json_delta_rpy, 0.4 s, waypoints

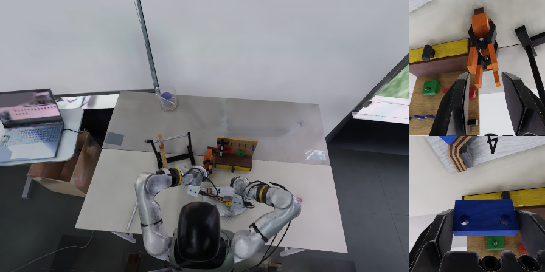R 288 -166 115, 49 -11 -87, 23 97 1, 56. L 312 5 150, 48 -16 -86, 33 94 1, 28. Camera -90 -17 1136, 51 2 -86, 4 -100 0

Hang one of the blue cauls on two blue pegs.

{"right": {"position": {"x": 58.4, "y": -33.3, "z": 30.7}, "rotation": {"roll": -0.3, "pitch": 0.2, "yaw": 3.9}, "grip": 0.17}, "left": {"position": {"x": 0.1, "y": -0.1, "z": 0.1}}}
